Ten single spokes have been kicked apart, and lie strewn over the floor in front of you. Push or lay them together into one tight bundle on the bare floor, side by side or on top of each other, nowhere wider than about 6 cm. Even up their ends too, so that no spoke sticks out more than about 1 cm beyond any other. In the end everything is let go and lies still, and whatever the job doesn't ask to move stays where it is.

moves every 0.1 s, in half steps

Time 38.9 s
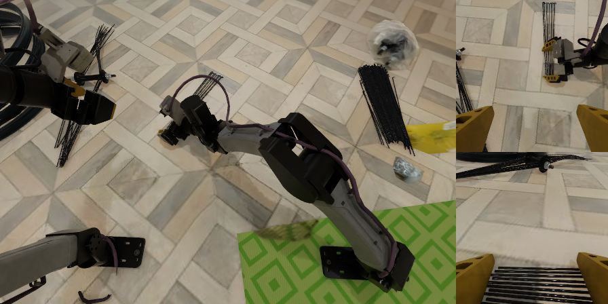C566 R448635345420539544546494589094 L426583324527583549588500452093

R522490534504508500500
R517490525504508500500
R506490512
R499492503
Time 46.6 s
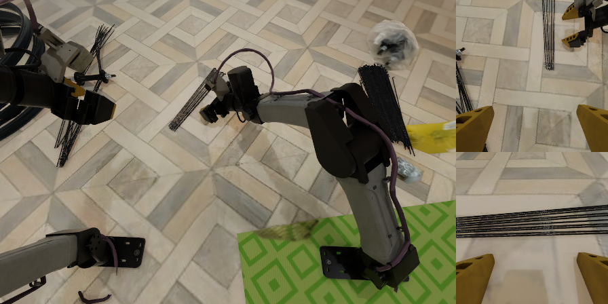C566 R482636366429552547554499584094 L426583324527583549588500452093

R473542523
R474546520
R481550512
R486550507494502496500
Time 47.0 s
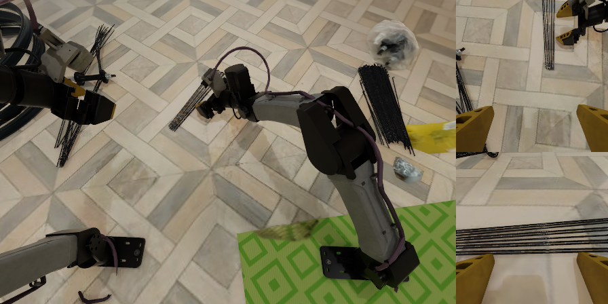C566 R479636370427548548554498584094 L426583324527583549588500452093

R488552504492502493500
R486552503492502493500
R485554501492502493500
R486554498492502493500
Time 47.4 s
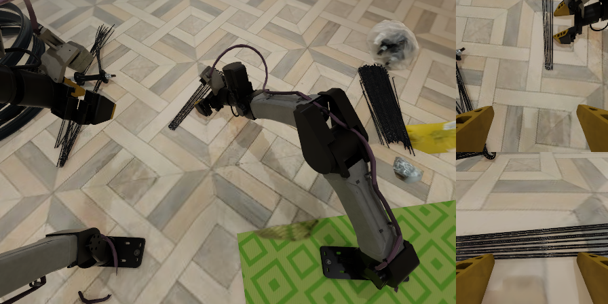C566 R477636373427547549555498584094 L426583324527583549588500452093

R486554498492502493500
R487554493492500493500
R490556489491500491500
R493558486489500492500
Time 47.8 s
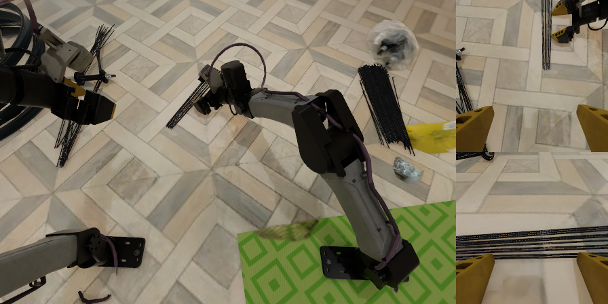C566 R476636374427547549555498583094 L426583324527583549588500452093

R494560483490500494500
R500500500500500500500
hold
hold
R495504496
R495504496
R495504496
R495504496
R496504497
R499504498
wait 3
R508498494
R517494489
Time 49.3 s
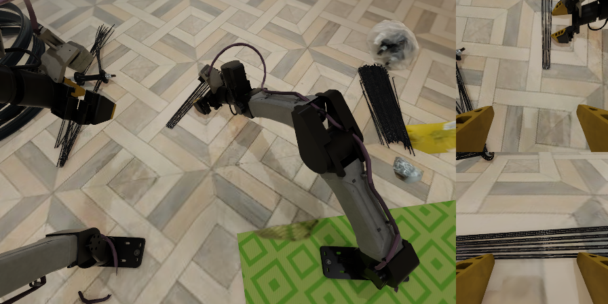C566 R477636374427547550555498583094 L426583324527583549588500452093

R535474476
R546454463496500497500
R552416457496500497500
R550376461497500499500
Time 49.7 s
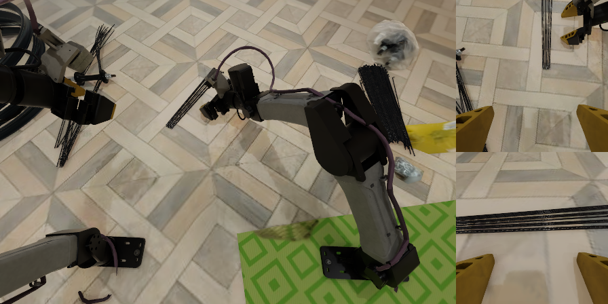C566 R484634367430553547556500583094 L426583324527583549588500452093

R543340465
R523358479505498506500
R525366474504496507500
R521404471
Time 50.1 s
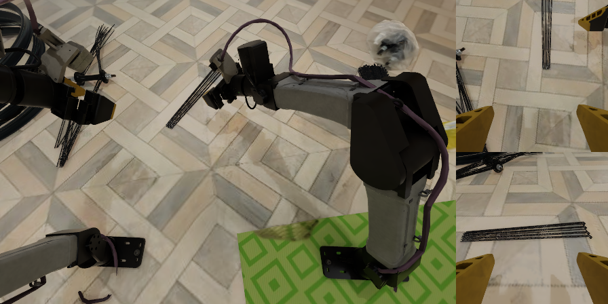C566 R489614363430552549557499582094 L426583324527583549588500452093

R526428467494496501500
R515442477
R504454487
R498464492502496504500
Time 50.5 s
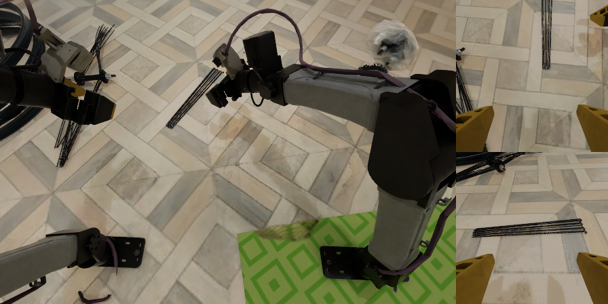C566 R492610361431554547557500582094 L426583324527583549588500452093

R497470495503496505500
R495466496503496505500
R495464498504496507500
R495464498504496507500
